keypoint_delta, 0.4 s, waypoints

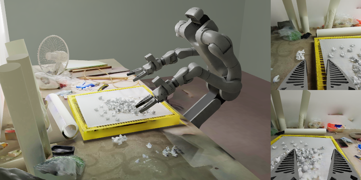R -30 658 2063, -88 36 -32, -35 -2 94, 119. L 26 717 1652, -81 53 -25, -29 1 96, 66. Camera 867, 0 34 94, 100 0 0

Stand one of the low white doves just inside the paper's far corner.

L435514526511511495502512515
